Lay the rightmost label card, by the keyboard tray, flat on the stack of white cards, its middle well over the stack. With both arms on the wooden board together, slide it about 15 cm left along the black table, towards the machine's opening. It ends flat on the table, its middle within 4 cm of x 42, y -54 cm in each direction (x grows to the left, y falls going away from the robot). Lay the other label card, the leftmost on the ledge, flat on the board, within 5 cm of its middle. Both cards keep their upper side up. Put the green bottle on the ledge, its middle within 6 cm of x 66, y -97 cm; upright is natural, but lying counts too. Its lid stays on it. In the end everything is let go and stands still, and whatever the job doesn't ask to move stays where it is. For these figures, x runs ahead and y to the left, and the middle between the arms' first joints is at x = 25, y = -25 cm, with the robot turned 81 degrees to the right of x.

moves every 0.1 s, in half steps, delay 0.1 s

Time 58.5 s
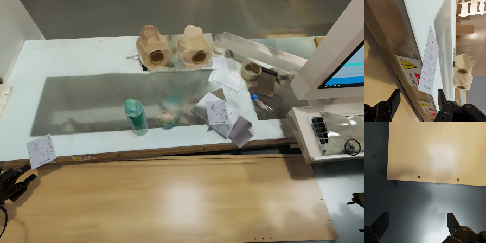C560 R669708264490599499490500600088e612557214 L361695303545534583517406529060e366607159

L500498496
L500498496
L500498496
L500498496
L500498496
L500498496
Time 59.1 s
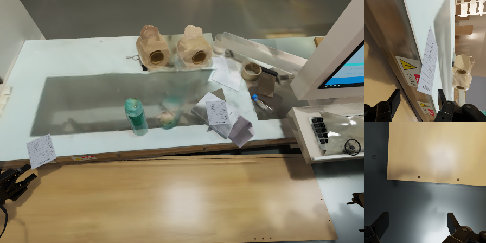C560 R669708264490599499490500600088e612557214 L360695304545533583516406529060e366607158

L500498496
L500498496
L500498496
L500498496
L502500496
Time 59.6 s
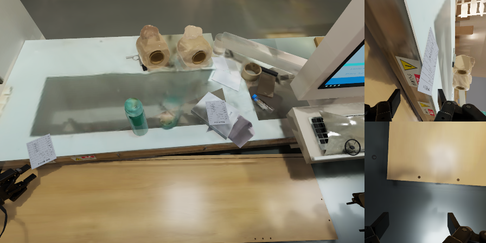C560 R669708264490599499490500600088e612557214 L360695304545534583516406530060e366607158

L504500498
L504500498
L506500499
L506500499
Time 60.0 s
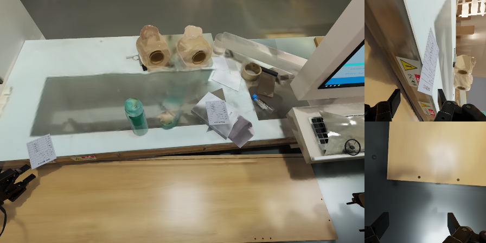C560 R669708264490599499490500600088e612557214 L360695303545534583517406530060e366606159

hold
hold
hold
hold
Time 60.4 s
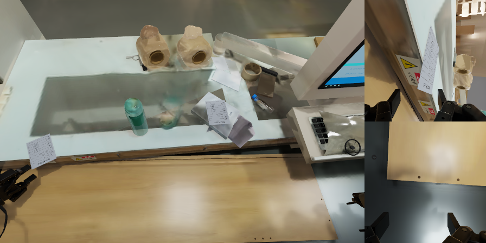C560 R669708264490599499490500600088e612557214 L361695303545534583516406530060e366606159

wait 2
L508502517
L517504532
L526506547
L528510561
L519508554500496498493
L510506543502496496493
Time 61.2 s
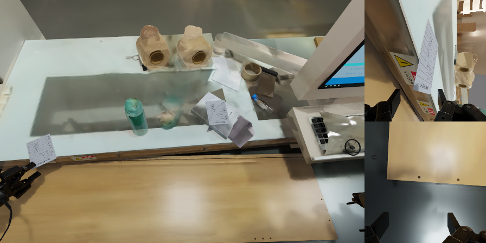C560 R669708264490599499490500600088e612557214 L365696307546536581518407531059e365606161

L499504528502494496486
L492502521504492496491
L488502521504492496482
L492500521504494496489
